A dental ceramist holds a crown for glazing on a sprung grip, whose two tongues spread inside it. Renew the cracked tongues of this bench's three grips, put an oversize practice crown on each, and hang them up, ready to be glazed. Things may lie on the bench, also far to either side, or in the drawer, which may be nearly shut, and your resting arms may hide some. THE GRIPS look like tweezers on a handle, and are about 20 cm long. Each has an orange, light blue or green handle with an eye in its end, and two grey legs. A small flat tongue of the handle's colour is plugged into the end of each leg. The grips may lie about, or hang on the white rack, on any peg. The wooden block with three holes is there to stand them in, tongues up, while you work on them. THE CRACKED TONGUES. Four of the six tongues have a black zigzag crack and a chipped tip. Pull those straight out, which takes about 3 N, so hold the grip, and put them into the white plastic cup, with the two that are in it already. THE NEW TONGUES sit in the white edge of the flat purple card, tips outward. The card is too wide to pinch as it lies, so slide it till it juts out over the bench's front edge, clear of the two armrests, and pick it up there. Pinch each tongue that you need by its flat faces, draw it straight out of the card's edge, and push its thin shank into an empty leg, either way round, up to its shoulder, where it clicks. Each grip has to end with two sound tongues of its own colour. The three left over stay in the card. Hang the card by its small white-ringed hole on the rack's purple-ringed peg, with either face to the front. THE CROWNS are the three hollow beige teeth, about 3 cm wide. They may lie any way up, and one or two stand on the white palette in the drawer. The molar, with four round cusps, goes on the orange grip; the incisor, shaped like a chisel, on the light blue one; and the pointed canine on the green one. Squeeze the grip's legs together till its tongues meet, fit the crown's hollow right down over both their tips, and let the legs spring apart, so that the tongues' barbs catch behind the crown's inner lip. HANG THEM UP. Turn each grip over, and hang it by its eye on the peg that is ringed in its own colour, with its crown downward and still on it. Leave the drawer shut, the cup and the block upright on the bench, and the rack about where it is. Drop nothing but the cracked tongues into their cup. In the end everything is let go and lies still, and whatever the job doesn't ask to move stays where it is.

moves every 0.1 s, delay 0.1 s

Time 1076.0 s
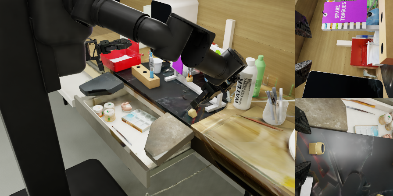C531 R554669509467586538578502563056e517567440 L480631620597488520481505598048e343602601

Re498503498
Re497503497
R498501500
R498501499
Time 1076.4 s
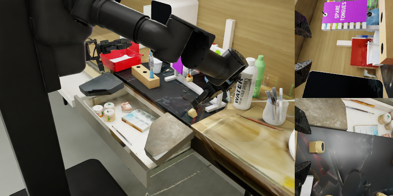C531 R554669509467586538578502563056e517568441 L480631620597488520481505598048e343602601

hold
hold
hold
hold
